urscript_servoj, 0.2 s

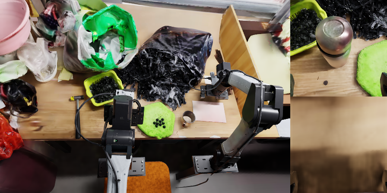R joints -7 107 68 -43 1 -1, 355 -266 15, 13 -4 -99, -10 -99 3, 97. L joints -4 32 47 -59 0 0, 192 206 208, 72 -5 -69, -7 -100 0, 97. Camera -110 200 854, 48 -10 -87, -4 -99 9
servoj([-0.1262, 1.8749, 1.1853, -0.7470, 0.0245, -0.0232]) # right
rq_move(2) # right
servoj([-0.0618, 0.5602, 0.8252, -1.0279, 0.0052, 0.0077]) # left
rq_move(3) # left

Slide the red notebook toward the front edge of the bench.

servoj([-0.1258, 1.8907, 1.1696, -0.7367, -0.0025, -0.0367]) # right
rq_move(0) # right
servoj([-0.0670, 0.5562, 0.8520, -1.0335, -0.0082, -0.0012]) # left
rq_move(1) # left
